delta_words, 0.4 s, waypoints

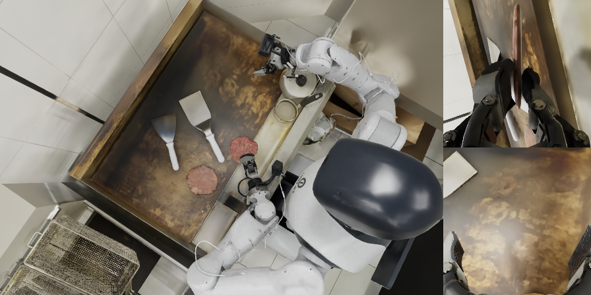R 141 1019 470, -79 57 23, 29 2 96, 120. L 110 1159 106, -22 43 88, 18 90 -39, 8. Camera 1209, 1 99 13, 100 -1 0

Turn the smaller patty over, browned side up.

L right 1 up 2 away 1 tipaway 0 close 5
